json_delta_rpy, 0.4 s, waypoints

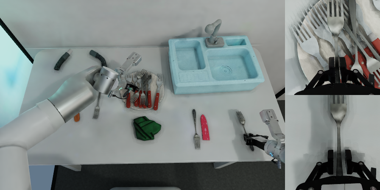R 383 -436 16, 52 8 -85, 13 -99 -1, 17. L 597 66 62, 44 -29 -85, -54 -84 1, 7. Camera 145 8 851, 45 1 -89, 2 -100 0

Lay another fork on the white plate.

{"right": {"position": {"x": -0.7, "y": 0.7, "z": -4.4}, "rotation": {"roll": -0.3, "pitch": 0.1, "yaw": 0.3}, "grip": 0.00}, "left": {"position": {"x": 2.3, "y": -4.2, "z": -11.2}, "rotation": {"roll": 0.6, "pitch": 0.0, "yaw": -0.7}, "grip": 0.25}}
